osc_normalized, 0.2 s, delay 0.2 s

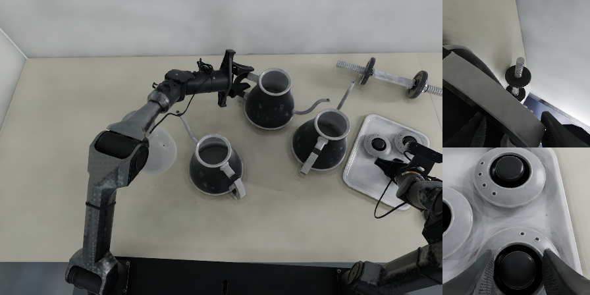R 306 -481 39, 53 -35 -77, -53 -85 3, 40. L 541 -34 142, 40 -84 -37, 49 -15 86, 45. Camera 4 -2 869, 40 4 -92, 3 -100 -3

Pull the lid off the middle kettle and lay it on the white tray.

[-0.010, 0.007, 0.067, 0.003, 0.004, 0.000, 0.16, 0.000, 0.006, 0.007, 0.001, -0.002, 0.015, 0.06]
